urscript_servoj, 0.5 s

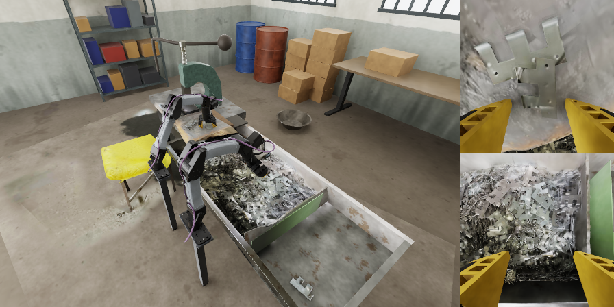R joints 4 90 76 -47 2 4, 385 -232 285, 49 0 -87, -1 -100 0, 92. L joints 15 124 108 -64 -6 -42, 441 388 204, 14 15 -98, 84 -54 4, 73. Camera -211 -860 1067, 44 65 -62, 83 -56 0
servoj([0.0614, 1.5627, 1.3196, -0.8189, 0.0336, 0.0646]) # right
rq_move(3) # right
servoj([0.2646, 2.1639, 1.8854, -1.1141, -0.1102, -0.7287]) # left
rq_move(55) # left

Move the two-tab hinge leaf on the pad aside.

servoj([0.0614, 1.5627, 1.3196, -0.8221, 0.0336, 0.0646]) # right
rq_move(1) # right
servoj([0.2625, 2.1705, 1.8938, -1.1223, -0.1103, -0.7201]) # left
rq_move(71) # left
